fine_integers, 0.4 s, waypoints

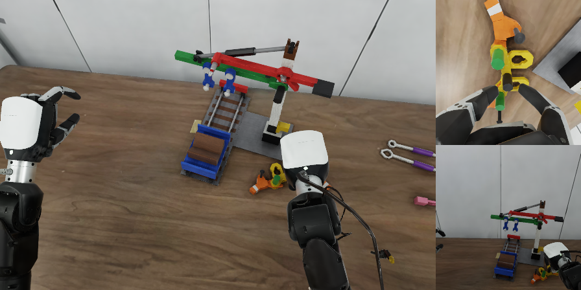R 501 -173 49, 15 -23 -96, 93 36 5, 25, tips -9 132 178, -6 178 172, -12 129 110, -34 125 105, -51 127 109. L 530 298 174, 67 -45 -59, 62 -9 78, 30, tips 53 131 170, 49 182 163, 41 132 105, 62 128 97, 78 128 96. Camera 170 -50 759, 46 6 -88, 12 -99 -1
50134,-17346,4857,16375,23769,-1536,2479,-859,13249,17773,-562,17820,17215,-1225,12901,11033,-3407,12509,10500,-5077,12690,10887,52972,29756,17400,18037,13067,3907,2959,5320,13061,16992,4878,18169,16339,4074,13184,10531,6221,12832,9713,7780,12785,9576

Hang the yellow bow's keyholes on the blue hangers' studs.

50021,-17416,2988,16501,23792,-1577,2815,-853,13280,17764,-556,17792,17208,-1225,12901,11033,-3407,12509,10500,-5077,12690,10887,52972,29749,17396,18036,13067,3905,3514,5311,13100,16985,4871,18144,16336,4074,13184,10531,6221,12832,9712,7780,12785,9576
